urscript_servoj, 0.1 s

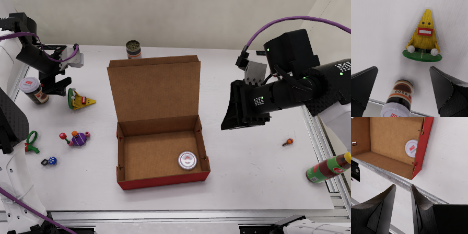R joints 18 80 86 -68 -22 13, 252 -147 242, 29 49 -82, 25 -87 -43, 24. L joints 11 135 130 -77 25 89, 489 361 101, 21 -38 -90, -97 -21 -14, 86. Camera -1 5 702, 51 -4 -86, -2 -100 4
servoj([0.3136, 1.3950, 1.5020, -1.1902, -0.3909, 0.2264]) # right
rq_move(185) # right
servoj([0.1872, 2.3522, 2.2703, -1.3410, 0.4372, 1.5478]) # left
rq_move(7) # left

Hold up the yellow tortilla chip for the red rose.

servoj([0.2966, 1.3516, 1.4979, -1.1620, -0.3951, 0.2816]) # right
servoj([0.1960, 2.4239, 2.3621, -1.5067, 0.4150, 1.6455]) # left
rq_move(6) # left
